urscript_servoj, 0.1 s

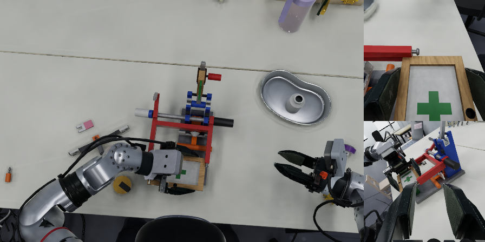R joints 0 -88 19 4 91 1 70, 233 -191 143, 37 92 -11, 80 -38 -46, 31. L joints -38 51 -44 -18 -35 21 -46, 211 -15 67, -6 -89 -45, -100 8 -3, 71. Camera 68 2 925, 29 1 -96, 5 -100 0
servoj([0.0023, -1.5288, 0.3243, 0.0638, 1.5815, 0.0103, 1.2268]) # right
rq_move(159) # right
servoj([-0.6673, 0.8841, -0.7650, -0.3175, -0.6047, 0.3659, -0.8093]) # left
rq_move(33) # left

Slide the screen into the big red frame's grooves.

rq_move(156) # right
servoj([-0.6631, 0.8882, -0.7573, -0.3202, -0.6063, 0.3657, -0.8032]) # left
rq_move(160) # left
